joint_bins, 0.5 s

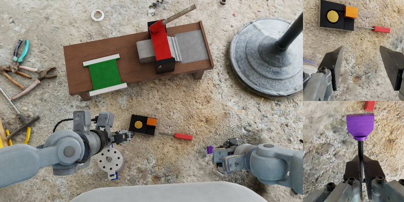R joints -32 17 -64 116 -2 -31 -10, 246 -245 127, 29 19 -94, 95 7 31, 6. L joints 17 -26 66 -123 -111 9 -33, 295 76 224, 26 -46 -85, -13 -89 44, 45. Camera 104 7 1197, 29 -2 -96, -5 -100 0

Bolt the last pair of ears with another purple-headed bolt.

127 135 135 133 139 133 145 0 142 133 136 126 171 97 158 114
